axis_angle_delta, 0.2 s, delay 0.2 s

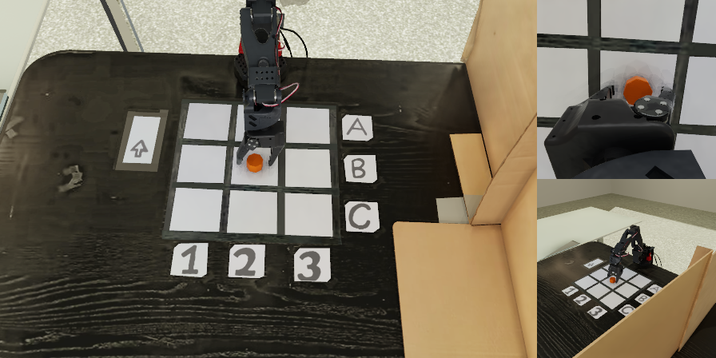R 226 30 19, 18 4 -98, 12 -99 -2, 50. Camera 744 71 795, -53 -3 -85, -10 99 3

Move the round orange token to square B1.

position: 0.1 -1.3 0.4; rotation: 0.00 0.01 -1.00 2.7; gripper: 1.7
